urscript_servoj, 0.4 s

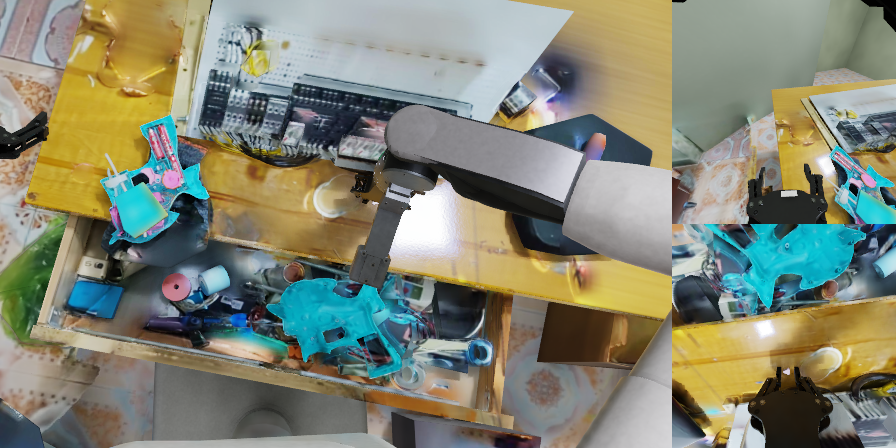R joints 92 42 -120 -101 -13 -8 60, 388 -171 127, 8 -3 -100, 34 94 0, 21. L joints 8 20 -20 -117 1 53 -42, 469 317 239, 79 -24 -57, -30 -95 -1, 70. Camera 153 0 966, 23 -12 -97, -3 -99 12
servoj([1.6038, 0.7349, -2.1015, -1.7567, -0.2210, -0.1361, 1.0524]) # right
rq_move(178) # right
servoj([0.1326, 0.3519, -0.3455, -2.0389, 0.0156, 0.9222, -0.7362]) # left
rq_move(0) # left

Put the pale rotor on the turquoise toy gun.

servoj([1.6042, 0.7271, -2.1098, -1.7482, -0.2208, -0.1365, 1.0491]) # right
rq_move(248) # right
